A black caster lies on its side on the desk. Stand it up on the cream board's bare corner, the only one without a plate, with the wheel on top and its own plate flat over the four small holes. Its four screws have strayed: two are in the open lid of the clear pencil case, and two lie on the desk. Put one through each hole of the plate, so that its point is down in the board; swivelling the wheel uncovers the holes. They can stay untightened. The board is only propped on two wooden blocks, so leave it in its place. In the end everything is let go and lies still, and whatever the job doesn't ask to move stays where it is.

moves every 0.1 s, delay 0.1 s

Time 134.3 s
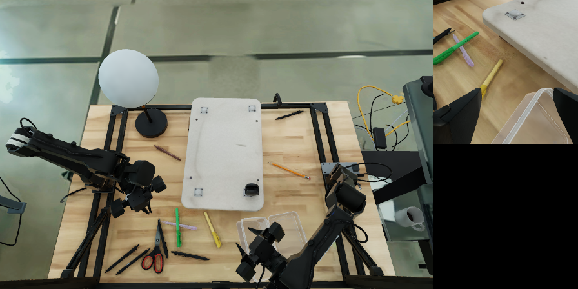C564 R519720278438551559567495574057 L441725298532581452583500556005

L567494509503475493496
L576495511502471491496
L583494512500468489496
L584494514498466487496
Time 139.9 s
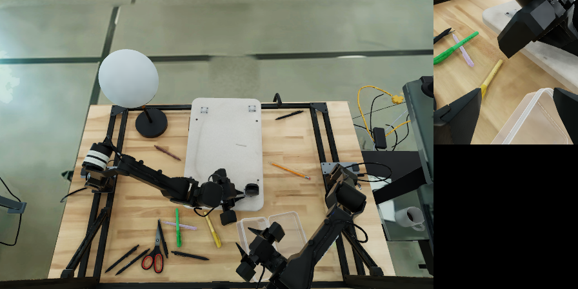C564 R519720278438551559567495574057 L520728313585550518480499598012

L490492500500500500508
L489491500500500501505
L489490501
L490490501500500500531
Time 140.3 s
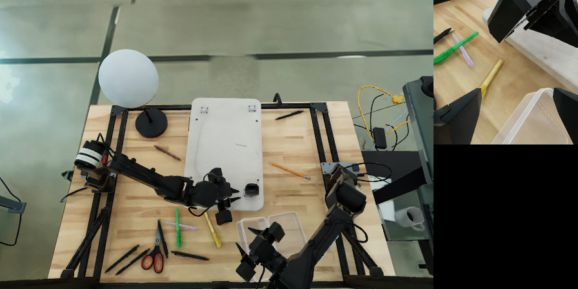C564 R519720278438551559567495574057 L516724313584551518480499598019

L491489502500500500531
L491489502500500500520
L491489502
L492489502
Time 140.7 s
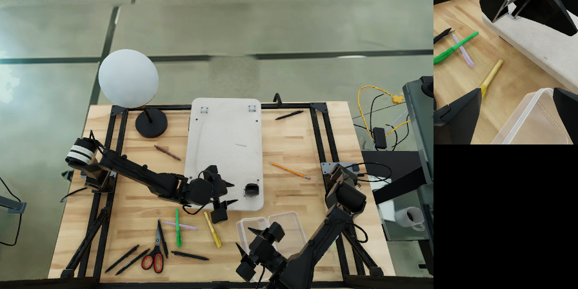C564 R519720278438551559567495574057 L513719313585550518480499598049

L491489503
L494493502
L497497501
hold
